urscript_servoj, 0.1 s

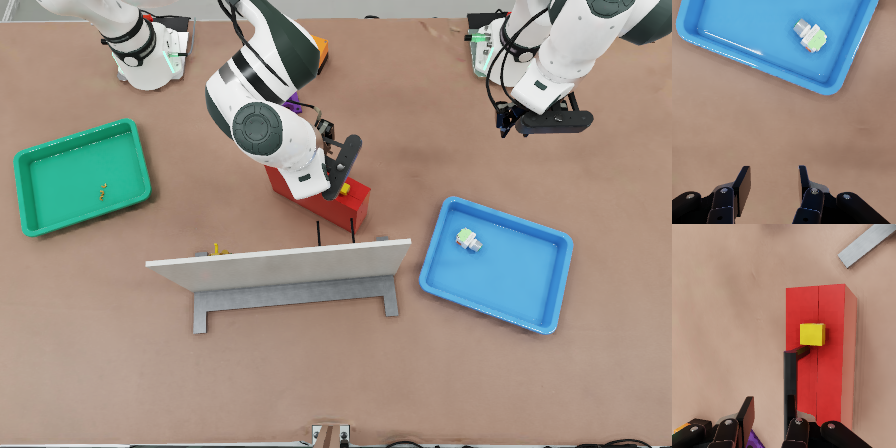R joints 40 29 3 -84 24 105 -26, 419 -1 238, -35 21 -91, 80 -44 -41, 32. L joints -29 -28 9 -151 6 123 -24, 361 409 246, 0 0 -100, 0 -100 0, 45. Camera 850 35 1043, -33 -1 -94, 0 100 -1
servoj([0.7001, 0.5076, 0.0437, -1.4604, 0.4153, 1.8334, -0.4515]) # right
rq_move(165) # right
servoj([-0.5105, -0.4900, 0.1629, -2.6346, 0.1125, 2.1442, -0.4275]) # left
rq_move(128) # left

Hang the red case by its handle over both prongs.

servoj([0.8378, 0.3949, -0.0180, -1.6380, 0.1755, 2.0066, -0.2916]) # right
rq_move(164) # right
